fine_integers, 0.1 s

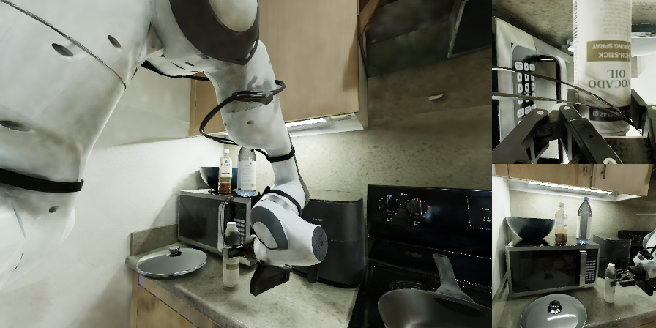R 550 35 120, 40 86 -33, -90 43 3, 53. Camera -40 -298 377, 90 43 5, 43 -90 2
54998,3521,12039,-10426,16896,7798,5251

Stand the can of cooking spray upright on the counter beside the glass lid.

56700,3122,11861,-10265,16431,7639,1256
